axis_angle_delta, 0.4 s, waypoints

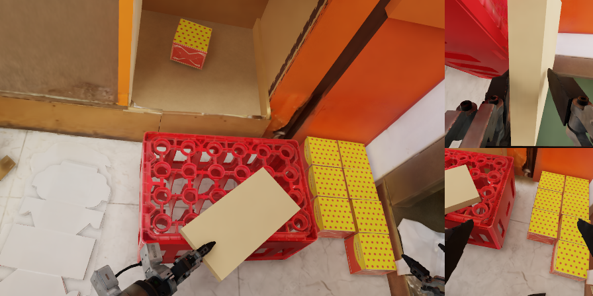R 289 -342 261, 77 20 -60, 24 -97 0, 92. L 330 42 66, 60 -74 -31, 19 -24 95, 35. Camera 120 215 863, 50 -22 -84, -3 -97 24

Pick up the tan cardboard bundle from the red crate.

left position: 0.0 0.0 4.0; rotation: -0.80 -0.61 0.00 6.0; gripper: 0.0
